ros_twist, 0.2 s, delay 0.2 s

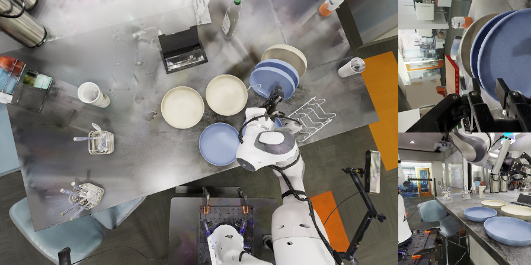R 689 -136 257, 82 -47 -34, -29 17 -94, 28. Camera 450 206 988, 10 -6 -99, 2 -100 6

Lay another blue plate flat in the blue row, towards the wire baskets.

twist: {linear: {x: 0.122, y: -0.068, z: -0.050}, angular: {x: 0.00, y: 0.00, z: 0.00}}
gripper: {position: 0.028}
